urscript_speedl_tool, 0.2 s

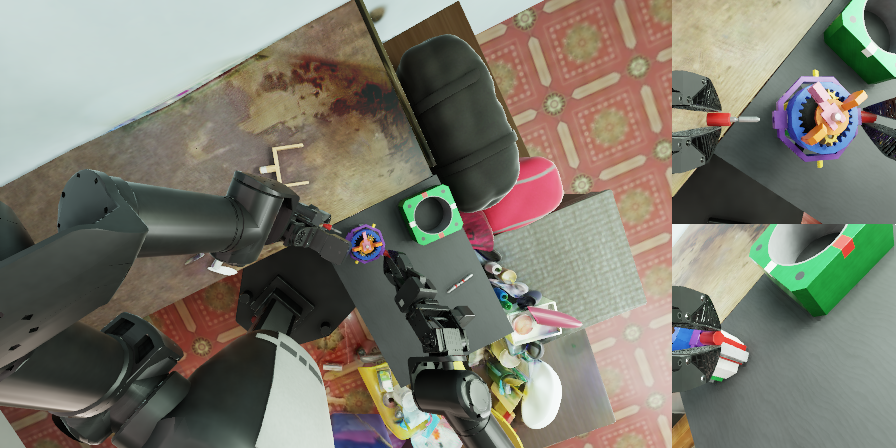R 143 732 -163, -28 82 49, -40 36 -84, 14. L -29 731 -82, 31 94 -12, -44 3 -90, 14. Camera 819, 0 99 -11, 100 0 0

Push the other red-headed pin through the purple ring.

speedl(in_tool([0.000, 0.000, 0.000, 0.00, 0.00, 0.00]), a=5) # right
rq_move(255) # right
speedl(in_tool([0.010, 0.001, 0.003, 0.00, 0.00, 0.00]), a=5) # left
rq_move(255) # left
